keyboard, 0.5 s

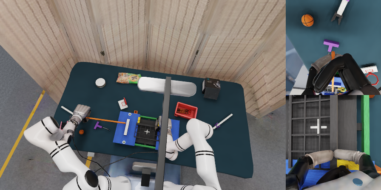R 107 1121 353, -39 92 -3, 16 10 98, 0, tips 15 98 106, 5 108 145, -8 77 94, -25 82 78, -43 75 77. L -342 1106 405, 35 92 -14, 15 10 98, 7, tips 15 97 109, 43 107 137, 34 76 79, 51 74 70, 61 80 51. Camera 1205, 2 89 46, 100 -2 0

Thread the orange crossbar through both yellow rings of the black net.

R> x1 L> d41 r8 w32 k2 j3 x7
